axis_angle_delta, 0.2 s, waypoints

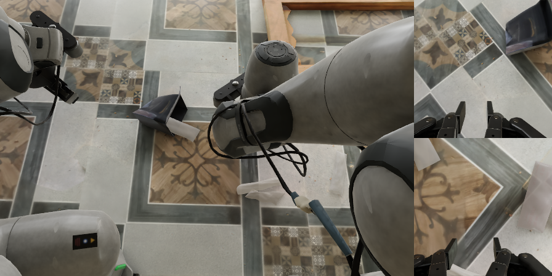R 375 -72 75, -1 -2 -100, 75 -67 0, 54. L 350 370 202, 18 -10 -98, -50 -87 0, 33. Camera 3 -2 862, 41 5 -91, 18 -98 3

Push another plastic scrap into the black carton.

right position: -2.7 -13.2 0.5; rotation: 0.02 -0.03 -1.00 30.4; gripper: 5.4
left position: 0.0 0.0 0.0; rotation: -0.55 0.41 -0.72 0.5; gripper: 3.2
